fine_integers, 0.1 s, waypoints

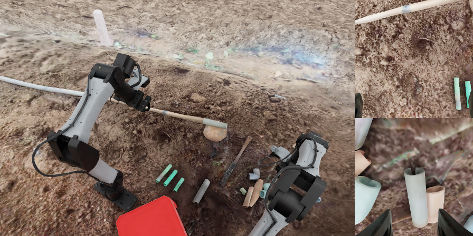R 430 -324 441, 0 3 -100, 85 -52 -2, 44. L 278 313 670, 45 1 -89, 2 -100 -1, 98. Camera -143 -142 1254, 56 35 -75, 53 -85 0
43025,-32352,44087,-27201,-15181,-164,4411,27838,31286,67046,-30471,-283,-7215,9795

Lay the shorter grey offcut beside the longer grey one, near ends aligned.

42966,-32517,42889,-27279,-15100,-220,4526,27843,31258,67075,-30482,-279,-7239,9820
